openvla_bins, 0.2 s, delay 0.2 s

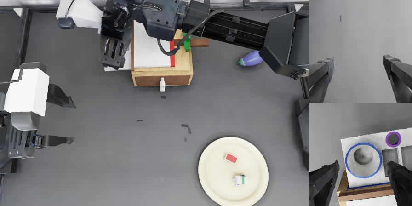R -101 -126 623, -26 24 94, 15 -95 28, 58. L -166 37 486, 59 24 77, 2 95 -30, 59. Camera 679, -1 -30 -95

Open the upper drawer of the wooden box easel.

137 135 125 131 141 154 235 128 128 128 128 128 128 240
